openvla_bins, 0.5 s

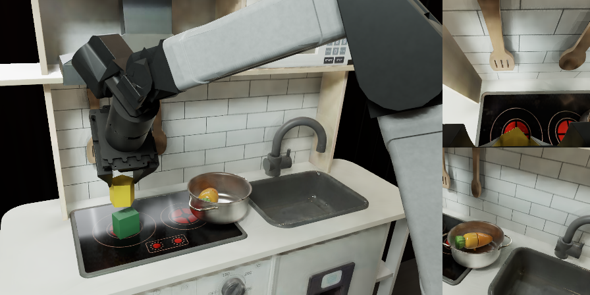R -161 53 610, -36 36 86, 90 -10 41, 36. Camera 394, 5 -92 -38

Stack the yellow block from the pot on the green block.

125 129 130 129 128 129 0
